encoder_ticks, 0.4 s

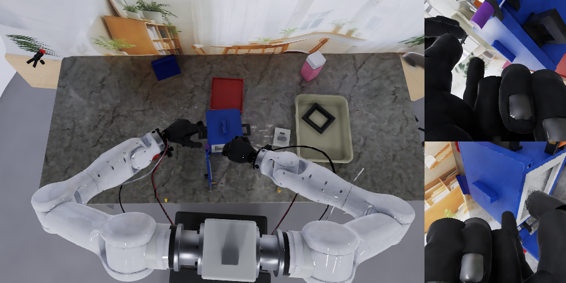R joints -56 -35 18 -116 -99 -7 1, 378 -33 141, 37 14 -92, -39 -87 -29, 24, tips -9 -126 211, -1 -153 199, -25 -123 111, 3 -113 108, 6 -116 93. L joints 52 -27 -14 -97 4 -24 16, 383 89 181, -38 -90 -23, 92 -39 1, 20, tips 19 140 195, 29 164 185, -4 137 98, 19 125 96, 23 129 78. Camera -14 32 1277, 34 2 -94, 4 -100 0
1408,1655,2247,726,920,1964,2054,24,-9,-126,211,-1,-153,199,-25,-123,111,3,-113,108,6,-116,93,2642,1737,1886,944,2092,1770,2233,20,19,140,195,29,164,185,-4,137,98,19,125,96,23,129,78

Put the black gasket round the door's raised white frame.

1349,1714,2299,741,1045,2081,2054,28,-9,-127,211,-1,-152,199,-25,-123,111,3,-113,108,6,-116,93,2642,1737,1886,944,2092,1770,2233,23,20,140,195,29,164,185,-4,137,98,19,125,96,23,129,78
